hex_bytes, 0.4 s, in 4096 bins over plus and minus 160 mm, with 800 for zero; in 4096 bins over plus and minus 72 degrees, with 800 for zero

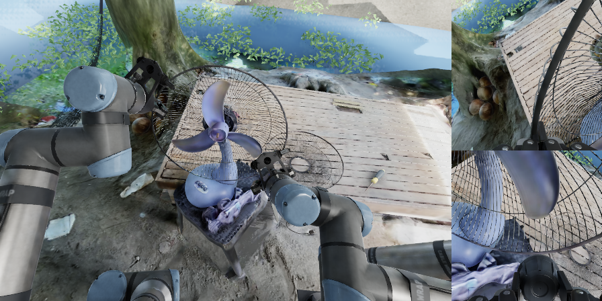R 144 612 394, 1 72 69, 90 -30 31, 41. L -207 423 535, 6 68 73, 78 43 -46, 3. Camera 1068, 1 77 63, 100 -1 0

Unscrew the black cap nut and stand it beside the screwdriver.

62CC54A9A78A6EAA8FB44800800800800800800FFF
